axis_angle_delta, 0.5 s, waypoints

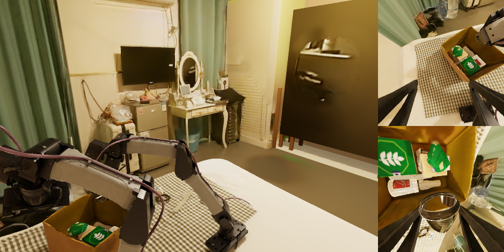R 372 113 220, 33 23 -92, 90 22 37, 64. L 230 340 361, 65 -6 -76, -25 -96 -13, 89. Camera -439 409 772, 68 -66 -32, -69 -72 0

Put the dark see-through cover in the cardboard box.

right position: 0.4 0.6 -7.5; rotation: -0.74 0.65 0.15 9.4; gripper: 5.8
left rotation: -0.80 -0.51 -0.30 0.1; gripper: 9.0
